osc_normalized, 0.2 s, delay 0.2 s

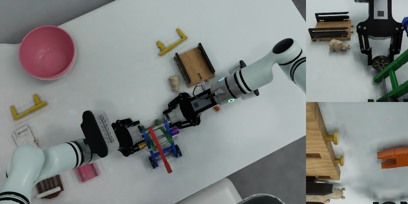R 309 -93 20, 10 81 -58, -100 8 -5, 32. L 313 3 26, 0 -71 -70, -100 5 -5, 44. Camera 171 35 949, 21 -11 -97, -47 -88 0

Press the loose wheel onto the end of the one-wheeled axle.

[0.000, 0.000, 0.000, 0.000, 0.000, 0.000, 1.00, -0.002, -0.005, -0.001, 0.000, 0.000, 0.000, -0.45]
